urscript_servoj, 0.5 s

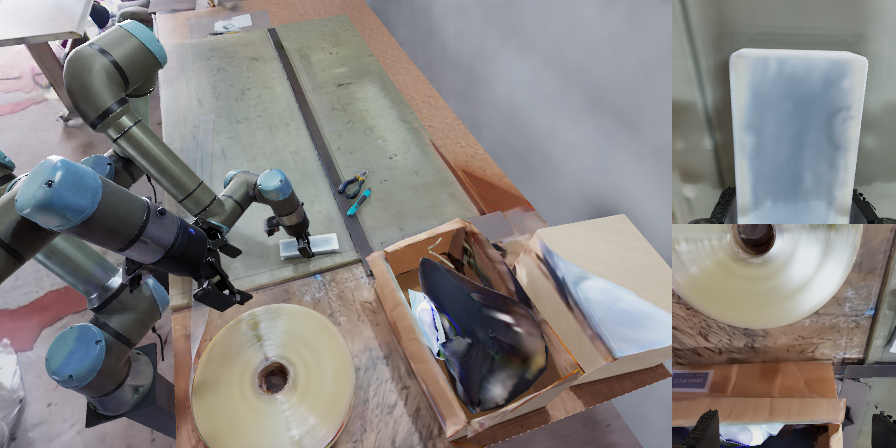R joints 45 -128 111 -96 -70 -41, 375 -324 431, 50 -1 -87, -1 100 -1, 88. L joints 46 -63 112 -151 -82 -34, 549 -25 17, 24 -4 -97, 14 99 0, 66. Camera 429 -675 998, 18 58 -80, 95 -30 0
servoj([0.7895, -2.2336, 1.9353, -1.6766, -1.2201, -0.7076]) # right
rq_move(0) # right
servoj([0.8021, -1.1020, 1.9539, -2.6374, -1.4384, -0.5982]) # left
rq_move(64) # left

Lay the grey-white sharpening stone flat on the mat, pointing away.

servoj([0.8022, -1.1245, 1.9471, -2.6079, -1.4388, -0.5942]) # left
rq_move(197) # left
